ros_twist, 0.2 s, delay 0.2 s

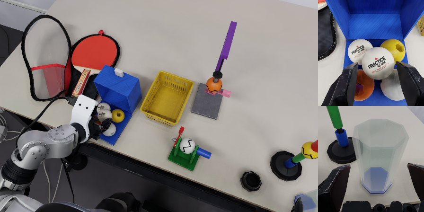R 294 -356 59, 93 -2 -36, -2 -100 -1, 71. L 282 218 55, 77 -1 -63, -1 -100 1, 47. Camera 74 -59 687, 43 21 -88, 44 -90 0

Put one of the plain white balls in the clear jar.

right_twist: {linear: {x: 0.017, y: -0.002, z: -0.004}, angular: {x: 0.00, y: 0.00, z: 0.00}}
right_gripper: {position: 0.070}
left_twist: {linear: {x: -0.002, y: 0.000, z: -0.003}, angular: {x: 0.02, y: -0.01, z: 0.04}}
left_gripper: {position: 0.041}
